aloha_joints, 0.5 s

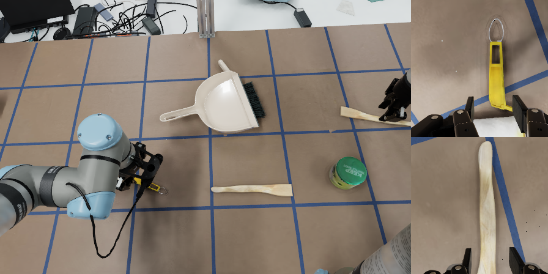R joints 60 -62 101 -130 -90 75, 592 -564 47, 0 0 -100, -96 27 0, 45. L joints -95 -96 -131 -41 93 110, 407 220 68, 3 8 -100, -92 40 0, 46. Camera 178 -17 824, 41 4 -91, -2 -100 -5
[-1.657, -1.670, -2.292, -0.712, 1.621, 1.921, 0.52, 1.043, -1.076, 1.755, -2.266, -1.564, 1.317, 0.52]

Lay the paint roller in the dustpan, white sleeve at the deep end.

[-1.652, -1.662, -2.308, -0.710, 1.625, 1.943, 0.52, 1.043, -1.076, 1.755, -2.266, -1.564, 1.317, 0.51]
